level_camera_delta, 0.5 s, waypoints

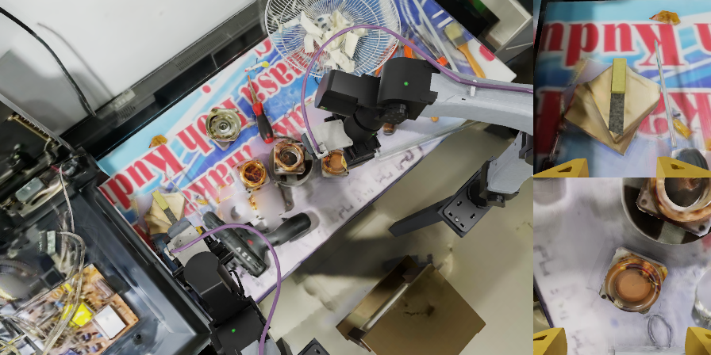R 152 772 267, -20 98 -9, -39 0 92, 50. L -151 802 89, -52 55 65, 78 0 63, 26. Camera 958, 1 97 26, 100 -1 0

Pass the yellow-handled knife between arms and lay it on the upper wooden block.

done
